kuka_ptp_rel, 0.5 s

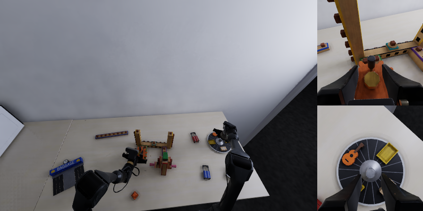R joints -21 125 -96 -10 46 26, 466 -512 85, 29 -24 -93, -65 -76 -1, 34. L joints -35 108 -33 -21 -42 6, 373 108 85, 84 -28 -47, -31 -95 1, 44. Camera -40 7 971, 69 -4 -72, -3 -100 2

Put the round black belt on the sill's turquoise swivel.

R: PTP_REL {A1 -0.41, A2 5.94, A3 -1.92, A4 -0.49, A5 -3.98, A6 0.23}
R: GRIP(34.4)
L: PTP_REL {A1 -0.81, A2 -11.02, A3 8.08, A4 0.94, A5 2.45, A6 0.20}
L: GRIP(44.9)
